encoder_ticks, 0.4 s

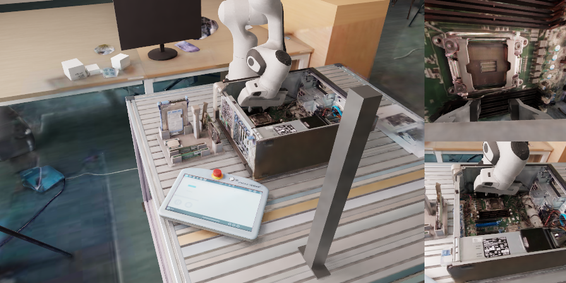R joints 25 16 2 -160 -37 156 71, 259 135 42, -12 -32 -94, 62 -76 18, 38. Camera 1487 402 812, -74 -28 -60, -36 93 0
2330,2229,2076,233,1624,3823,2859,38

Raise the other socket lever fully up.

2324,2231,2090,248,1640,3809,2849,39
